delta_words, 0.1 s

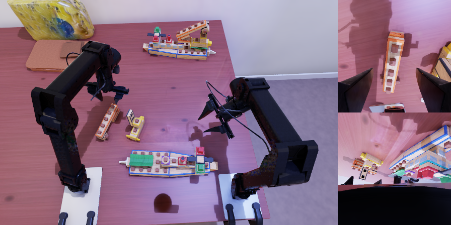R 122 686 313, -72 68 -16, 37 17 -91, 49. L -253 726 442, -10 98 -17, 98 7 -19, 61. Camera 851, 0 88 47, 100 0 0

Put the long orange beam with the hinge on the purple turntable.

R right 0 open 1 L left 1 down 9 away 5 tipnear 1 cw 5 tipright 2 open 1
